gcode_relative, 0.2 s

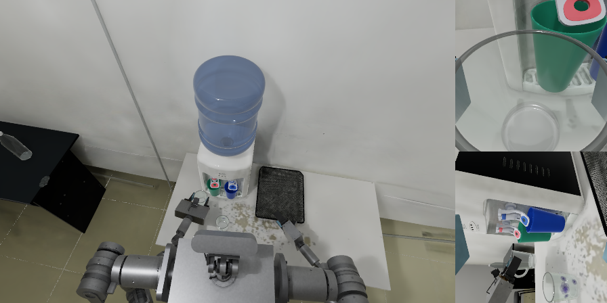R 313 -240 205, 81 55 -22, -6 -30 -95, 82. L 415 158 147, 88 -21 -42, -24 -97 -1, 73. Camera -104 -18 1386, 55 3 -83, 7 -100 0

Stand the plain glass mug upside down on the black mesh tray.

T1 G91 G1 X0.1 Y4.0 Z4.8 A3.2 B0.8 C-0.5 S82.0
T2 G91 G1 X-0.7 Y0.7 Z4.9 A0.0 B0.0 C0.0 S66.3
